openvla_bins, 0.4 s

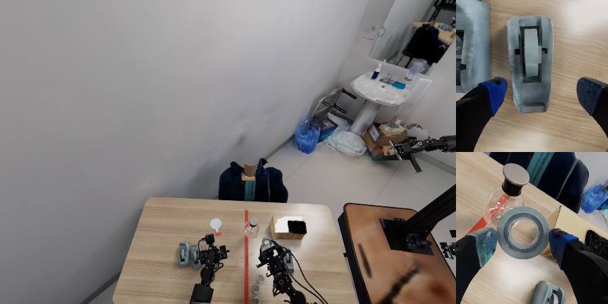R 190 444 1062, -15 -42 90, 87 -48 -8, 48. L -76 536 1146, -4 40 92, 97 -19 12, 66. Camera 1278, -1 -69 -73

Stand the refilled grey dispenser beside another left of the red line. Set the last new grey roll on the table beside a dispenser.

118 125 119 157 121 104 13 138 113 104 149 159 147 163
